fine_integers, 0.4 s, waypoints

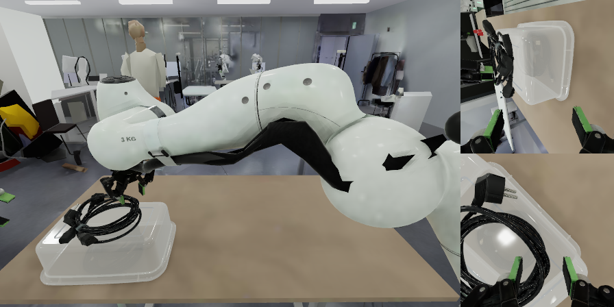R 423 260 162, 18 19 -97, 74 -67 1, 51. L 362 568 152, 5 -87 -50, -3 50 -87, 83. Camera -92 -30 535, 91 0 -41, 0 -100 0
42342,26019,16228,-27602,-12176,-3715,5097,36249,56791,15205,-771,26895,-15594,8320

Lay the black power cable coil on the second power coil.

40714,23563,24087,-27574,-12212,-3622,8320,36249,56794,15206,-753,26891,-15590,8292
